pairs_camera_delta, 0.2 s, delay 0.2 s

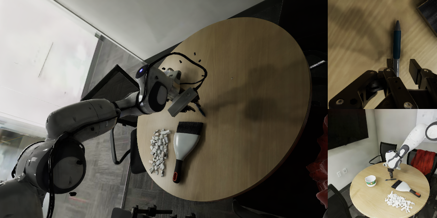R 150 -10 985, 68 38 63, -67 68 31, 30. Camera 757, -68 -36 -64

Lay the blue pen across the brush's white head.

position x=+11 y=-3 z=+12 rotation rx=+1.5 ry=-0.1 rz=-0.7 grip=+1
